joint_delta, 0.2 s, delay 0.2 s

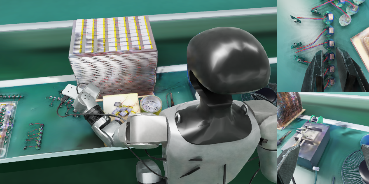R joints 18 -16 -71 -39 21 47 81, 164 -286 181, 89 35 -29, 36 -93 -4, 82. L joints -29 27 41 11 -71 69 72, 279 357 15, 28 37 -88, 85 -52 5, 15. Camera -217 184 723, 61 -8 -79, -12 -99 0

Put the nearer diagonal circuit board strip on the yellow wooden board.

L550596459408164552704493
